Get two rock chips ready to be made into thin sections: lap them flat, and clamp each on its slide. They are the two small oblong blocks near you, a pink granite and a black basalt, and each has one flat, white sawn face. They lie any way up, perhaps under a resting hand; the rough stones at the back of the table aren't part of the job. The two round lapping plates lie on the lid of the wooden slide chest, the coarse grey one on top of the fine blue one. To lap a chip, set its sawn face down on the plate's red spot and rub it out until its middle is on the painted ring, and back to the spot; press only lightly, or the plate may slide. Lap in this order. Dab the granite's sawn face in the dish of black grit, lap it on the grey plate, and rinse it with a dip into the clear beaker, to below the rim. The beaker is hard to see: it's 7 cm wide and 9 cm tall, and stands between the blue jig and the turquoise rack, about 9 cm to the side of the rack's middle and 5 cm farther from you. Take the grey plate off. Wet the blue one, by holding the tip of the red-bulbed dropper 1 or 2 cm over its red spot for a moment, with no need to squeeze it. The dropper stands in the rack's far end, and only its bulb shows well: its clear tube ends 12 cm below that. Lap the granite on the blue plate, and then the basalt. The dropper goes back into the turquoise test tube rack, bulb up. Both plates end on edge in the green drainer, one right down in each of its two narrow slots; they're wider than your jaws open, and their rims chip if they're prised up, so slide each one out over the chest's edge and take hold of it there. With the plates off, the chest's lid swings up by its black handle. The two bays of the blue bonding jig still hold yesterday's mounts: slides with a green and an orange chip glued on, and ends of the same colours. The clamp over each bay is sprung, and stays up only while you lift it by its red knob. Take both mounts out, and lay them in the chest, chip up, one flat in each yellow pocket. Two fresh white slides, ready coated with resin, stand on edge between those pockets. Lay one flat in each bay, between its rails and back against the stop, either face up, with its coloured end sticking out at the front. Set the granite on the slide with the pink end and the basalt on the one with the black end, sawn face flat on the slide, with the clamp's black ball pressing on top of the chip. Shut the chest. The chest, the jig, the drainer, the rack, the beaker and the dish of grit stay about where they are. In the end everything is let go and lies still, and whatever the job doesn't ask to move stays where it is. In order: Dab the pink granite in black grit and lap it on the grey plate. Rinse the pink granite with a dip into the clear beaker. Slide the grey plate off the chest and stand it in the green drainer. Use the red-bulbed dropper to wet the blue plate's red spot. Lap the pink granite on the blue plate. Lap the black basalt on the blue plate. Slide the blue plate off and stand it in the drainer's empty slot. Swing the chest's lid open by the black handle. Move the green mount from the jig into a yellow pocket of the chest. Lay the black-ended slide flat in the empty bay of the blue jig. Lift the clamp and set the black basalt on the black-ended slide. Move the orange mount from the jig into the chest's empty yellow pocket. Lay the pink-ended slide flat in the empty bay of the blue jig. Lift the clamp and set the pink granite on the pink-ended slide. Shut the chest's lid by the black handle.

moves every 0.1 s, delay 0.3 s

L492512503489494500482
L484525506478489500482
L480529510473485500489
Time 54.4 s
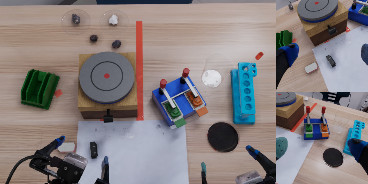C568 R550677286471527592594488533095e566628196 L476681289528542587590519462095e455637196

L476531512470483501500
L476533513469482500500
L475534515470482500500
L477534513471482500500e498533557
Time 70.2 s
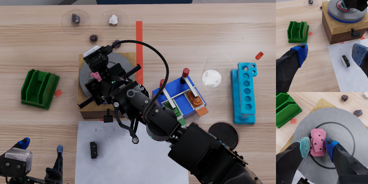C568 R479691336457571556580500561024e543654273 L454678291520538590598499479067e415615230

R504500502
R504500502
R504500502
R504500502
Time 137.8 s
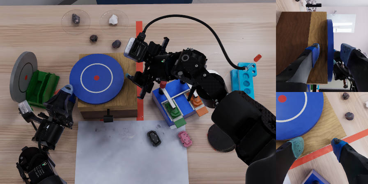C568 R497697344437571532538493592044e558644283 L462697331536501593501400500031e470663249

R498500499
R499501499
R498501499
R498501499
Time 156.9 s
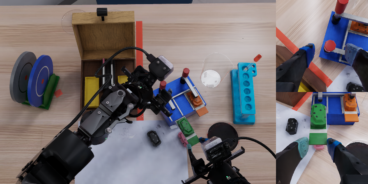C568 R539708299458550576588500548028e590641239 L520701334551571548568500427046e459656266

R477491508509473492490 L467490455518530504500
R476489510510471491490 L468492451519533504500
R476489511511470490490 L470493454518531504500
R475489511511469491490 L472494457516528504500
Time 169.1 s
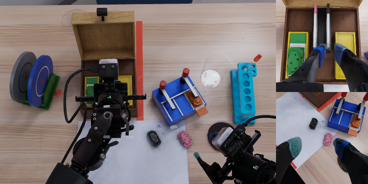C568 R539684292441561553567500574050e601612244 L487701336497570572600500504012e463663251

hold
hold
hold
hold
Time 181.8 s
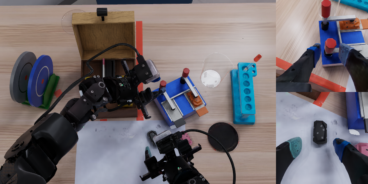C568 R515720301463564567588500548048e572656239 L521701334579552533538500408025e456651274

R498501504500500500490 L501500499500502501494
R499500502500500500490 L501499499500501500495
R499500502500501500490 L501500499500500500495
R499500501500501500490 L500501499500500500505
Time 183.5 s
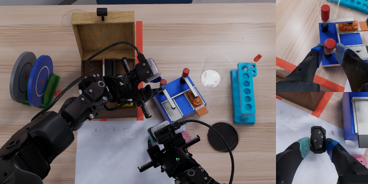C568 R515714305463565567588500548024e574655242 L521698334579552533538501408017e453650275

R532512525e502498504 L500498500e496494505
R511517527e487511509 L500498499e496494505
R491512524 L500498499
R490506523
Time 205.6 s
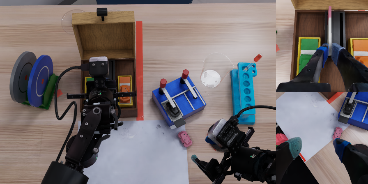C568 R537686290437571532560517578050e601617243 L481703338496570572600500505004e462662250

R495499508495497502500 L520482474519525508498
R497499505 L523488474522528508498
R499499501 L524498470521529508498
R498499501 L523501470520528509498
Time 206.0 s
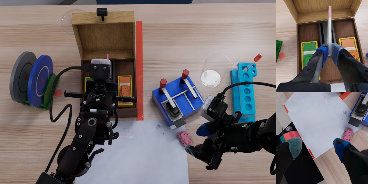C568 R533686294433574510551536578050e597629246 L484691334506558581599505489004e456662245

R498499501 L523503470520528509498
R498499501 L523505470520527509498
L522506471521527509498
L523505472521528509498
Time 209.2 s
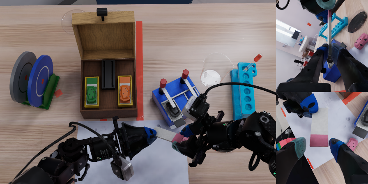C568 R526693296433573509550536579036e592639249 L517695300596500526513587452004e446658253

R500500500500500500494
R500500500500500500494
R500500500500500500495
R501500500500500500495
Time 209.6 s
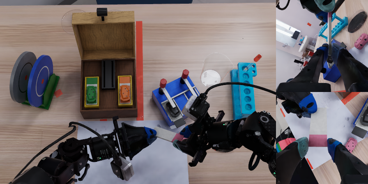C568 R526693296433573509550536579029e592639249 L517695300596500526513587452004e446658253

R500500500500500500473 L500501500500500500532
L500500500500500500532
L501500500500500500523
L500501500500500500505
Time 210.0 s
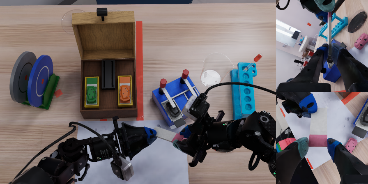C568 R526693296433573509550536579028e592639249 L517695300596500526513587452008e446658253

hold
hold
hold
L485497500497499500500
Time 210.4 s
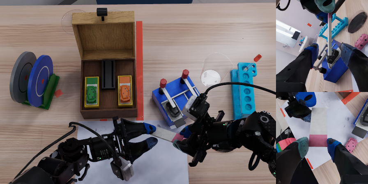C568 R526693296433573509550536579028e592639249 L517695300597500526513587452034e446658252

L470494501495497500500
L487483522486493501500
L515472543477489502500
R516498508509507498490 L533457554476488499500
R531496515517514496490 L535452554477489498500
R544504516522519492490 L534459553475489500500
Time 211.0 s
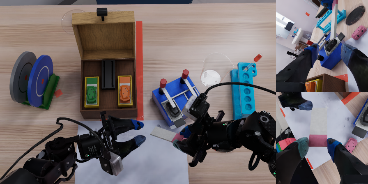C568 R526693296433574509550536579028e592638248 L511694304594509533514578438034e441656252

R543510517525521493490 L532462554474488501500
R540525513524521493490 L526485547472487501500
R539536511523521493490 L521506539469486501500
R529538510518518495490 L509537523469486503500
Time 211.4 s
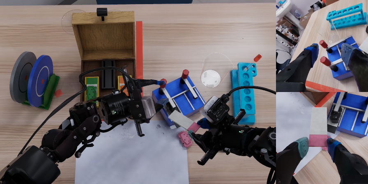C568 R537693304442570543568512572028e595633243 L523681325587525542526549417034e448656260

R521536508513514496490 L503549510473488502500
R510526508507507497490 L499544504481491501500e513495511
R502520506501502499490 L498534503486493501500e507493511
R499507507 L500514503494497501500
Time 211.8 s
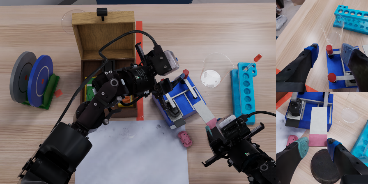C568 R551704310463555575584486552028e592638237 L531686338579544544542514410034e462656269

R500502503 L501504501
L502498500
L501499500
L501499500
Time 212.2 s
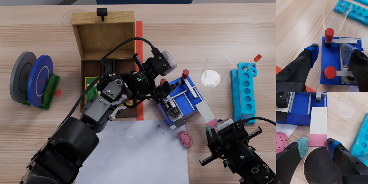C568 R552711312467553578586483547028e587645237 L530697339575552542549500413034e465654272

R499504501
R498507502500500499490
R497507503
R498504504
R497502505
R495501506
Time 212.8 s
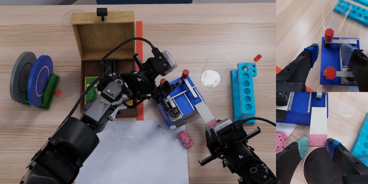C568 R552712312467553578586482548028e586646237 L530697339575552542549500413034e465654272

R492501508499501502490
R491502509498501504490
R492501510497501508490
R493501511496500511490
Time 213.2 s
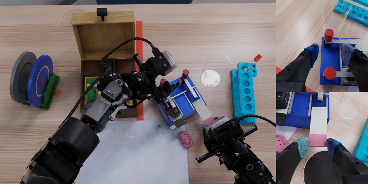C568 R550713315467552579586483547028e585647239 L530697339575552542549500413034e465654272

R494501511497500510490
R495501511498500509490
R496501509499500505490
R496502507
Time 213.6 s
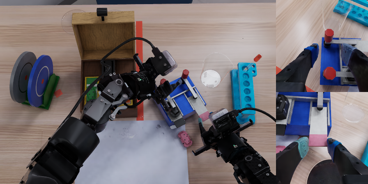C568 R547713318462552577588494547028e583649241 L530697339575552542549500413034e466654272

R497501504
hold
hold
hold
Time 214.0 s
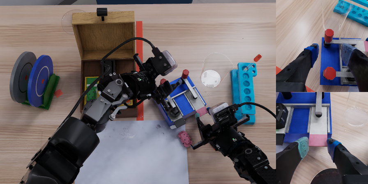C568 R546714321459550576588500547028e581651244 L530697339575552542549500413034e466654272

R499500501500500500518 L508506504501501501500
R500500500500500500518 L516511507
R504493489500500500515 L516512507
R510487477 L511511507
R501490461501500500500 L503508505
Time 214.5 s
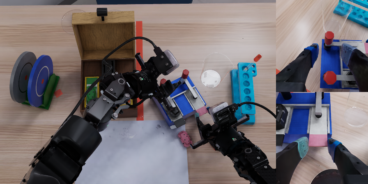C568 R546714322459550576588500547035e581650243 L532698340575551542549500413034e468653274

R488495454 L500504502
R478507453501499502500 L498502500
R481517458 L498501500
R489520470500500501500
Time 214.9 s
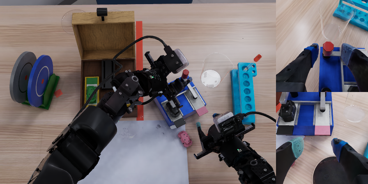C568 R547710315460549577588498547044e585647239 L537700342575551542548500413034e475649278

R493517478 Le495498503
R498509489 Le495498503
R500504494 L498501500
R501501498
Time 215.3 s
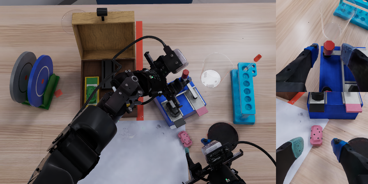C568 R539715299458547577588500548044e582648231 L537701342575551542549500413034e475649278

R501500498
R501500499
hold
hold
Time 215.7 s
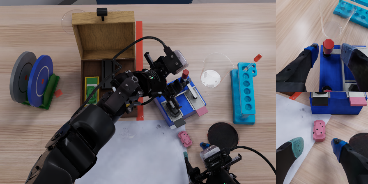C568 R539717297458547577588500548044e581649231 L536701342575552541548501412034e474648279

hold
R495507510500500501495 L500500500500499500495
R489513522500499501495 L499500500499499500495
R488512525501499500493 L499501499499500500493
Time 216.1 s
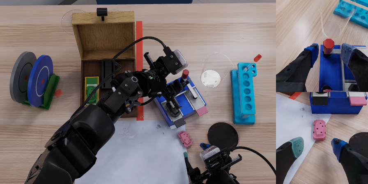C568 R539717297458547577588500548044e581649231 L536701342575552541548501412034e474648279

R492509521501500500493 L499502499499500500493
R496506509500500500493 L499502499499500500493
R497502504500500500493 L500501499500500500493
R499501501500500500493 L500501499500500500493
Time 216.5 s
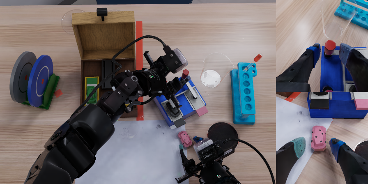C568 R536721303457547577588500548037e577653235 L536700342574552542549501413027e474648279

R499500501500500500493 L500500500500500500493
R499500501500500500493 L500500500500500500493
R499499502500500500493 L500500500500500500494
R499500501500500500493 L500500500500500500495
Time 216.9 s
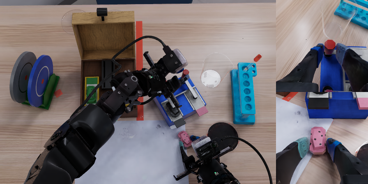C568 R535722304458547577588500548027e575654236 L536701342574552542549501413017e474648279

R499500501500500500495 L500500500500500500495
R499500501500500500495 L500500501500500500507
R500499501500500500507
hold
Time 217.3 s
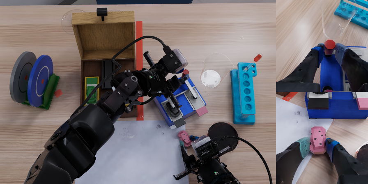C568 R535722304458547577588500548024e575654236 L536701342574552542549501413016e474648279

hold
hold
hold
R506489491500500500490 L499494499500500500505
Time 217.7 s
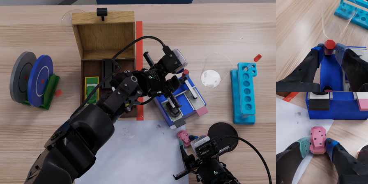C568 R535722305457547577588500548024e576654236 L536701342575551542549500413016e474649279

R512479482 L499487499
R512464483 L500483500
R507454491 L500484500
R507458519 L500489500
R514471541 L500495500
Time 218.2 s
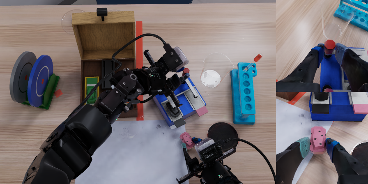C568 R537716301457547577587500549024e580650234 L536698342574552542549500413016e472649278

R521493551502502500490 L500498500
R523506553503502499490e488517524 L500498500e494497504
R512514543 Le494496504
R500509537
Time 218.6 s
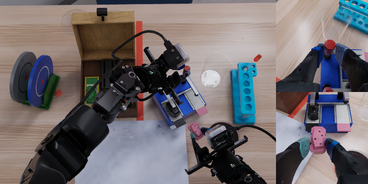C568 R541704308457548576587501549024e587644234 L536695342574552542549501413016e470650278

R491505529
R490504523
R494503513
R498501505
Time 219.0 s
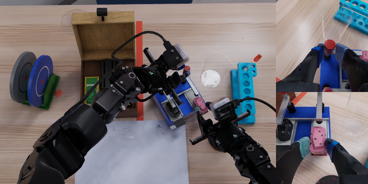C568 R544707325459547578588500547024e582650243 L536695342574552543550500413016e469649278

hold
hold
hold
hold
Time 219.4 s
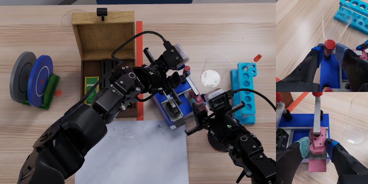C568 R542708329459546578588500547024e579652246 L536695342574552543550500413016e469649278

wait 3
R499502501
R498504501
R498504501 L501502499
R499503501 L501506499
R500502501 L502507498
L502506499
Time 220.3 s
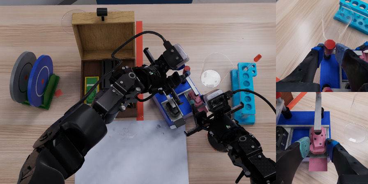C568 R542710329459547578588500547024e578653247 L536695342574552543550500413016e469649278

L502503499
L501501499
L501501499
L501501499
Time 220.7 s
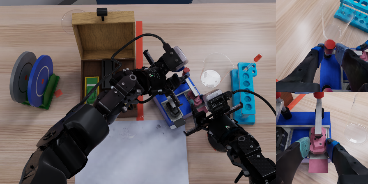C568 R541710329458546578588500547024e577653247 L536698342575551542550500413016e470649279

L501501499
L501501498
hold
hold
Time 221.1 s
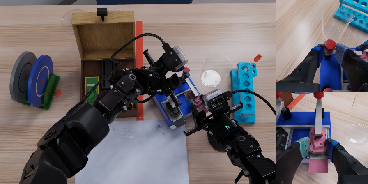C568 R541710329458546578588500547024e577653247 L536698342575551542549500413016e471649279

hold
R500501500500499500521 L500500500500500501531
R500501500499499500521 L500500500500500501531
R500499500500500500515 L502498500501501499521
R500497501 L502498500
R501498501
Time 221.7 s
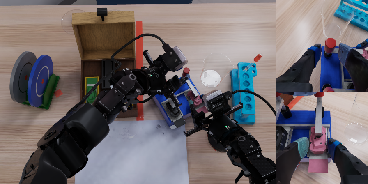C568 R542711329458547578588500548035e577653247 L536698342574552542549500413034e471649279

R501499501
hold
R509491486 L495486498499499500500
R518482472500501500500 L489473496
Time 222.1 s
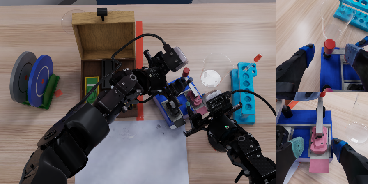C568 R541711329458547577588500548044e578652246 L536698342575552542549500413046e470649279

R525471458501506500500 L475463504504489497500
R522461454503509501500 L464464510506479496500
R517455450504510503500 L453468512507472495500
R518454449504511502500 L448467515509468494500
R517459451503510502500 L444467516509466494500
